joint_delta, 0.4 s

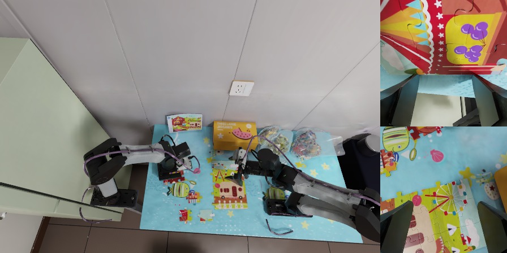R joints 53 60 23 8 -22 -11, 140 -118 115, 19 87 -45, 98 -21 -1, 87. L joints -59 102 56 -46 -1 18, 139 194 13, 0 3 -100, -98 -22 -1, 72. Camera -126 46 1001, 47 2 -88, 6 -100 1

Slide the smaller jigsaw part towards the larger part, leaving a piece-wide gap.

L482520526507508494501
